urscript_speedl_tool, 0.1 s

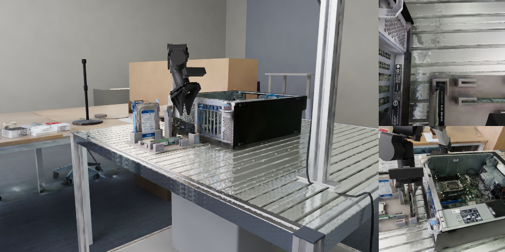R -20 161 1161, 29 88 -38, -79 0 -61, 32. Camera 283, 0 18 98, 100 0 0

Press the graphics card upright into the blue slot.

speedl(in_tool([-0.016, -0.005, 0.067, 0.00, -0.03, 0.01]), a=5)
rq_move(145)
